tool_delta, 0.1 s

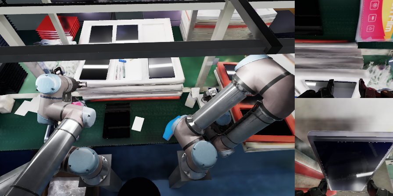R 447 902 641, 19 49 85, -98 3 20, 74. L -373 717 565, -3 79 61, -100 0 -5, 50. Camera 972, 0 83 56, 100 -1 0

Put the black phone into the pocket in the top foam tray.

R414470463534474506460 L500500500500500500501
